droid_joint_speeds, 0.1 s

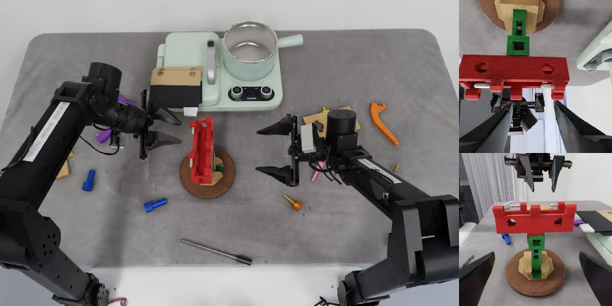R joints 6 93 48 8 -80 -38, 321 -93 163, 5 99 -15, 100 -6 -1, 90. L joints -10 101 89 -60 52 -113, 351 103 202, 5 -80 -60, 100 8 -3, 42. Camera -12 -12 873, 42 -1 -91, -1 -100 0

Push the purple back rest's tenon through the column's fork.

[0.00, 0.00, 0.00, 0.00, 0.00, 0.00, 0.00, 0.40, 0.18, -0.09, 0.29, -0.46, -0.29, 0.54]
